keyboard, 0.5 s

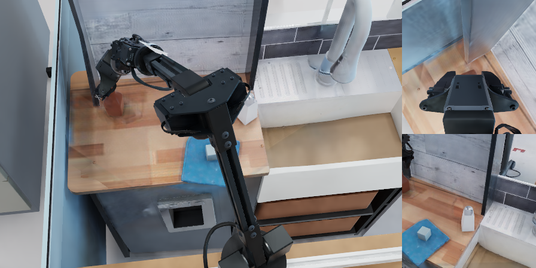R -176 757 547, -43 88 20, 43 1 90, 43. Camera 849, 0 87 50, 100 0 0

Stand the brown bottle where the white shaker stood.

> d8 r54 s22
